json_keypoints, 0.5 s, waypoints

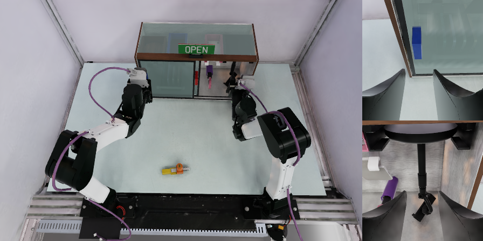R 490 -200 193, 97 -4 25, -4 -100 -1, 40. L 450 184 181, 98 -4 -19, -4 -100 -2, 36. Camera -169 6 955, 51 2 -86, 2 -100 -2
{"right": {"points": [374.1, -195.6, 163.6, 491.4, -170.4, 193.7, 489.2, -229.9, 193.0]}, "left": {"points": [332.4, 188.1, 204.2, 449.0, 155.7, 180.9, 451.3, 211.5, 181.8]}}

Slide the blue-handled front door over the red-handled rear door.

{"right": {"points": [374.2, -195.6, 163.7, 491.5, -170.3, 193.8, 489.3, -230.0, 193.1]}, "left": {"points": [336.9, 187.9, 206.0, 453.9, 155.3, 185.6, 456.1, 211.1, 185.8]}}
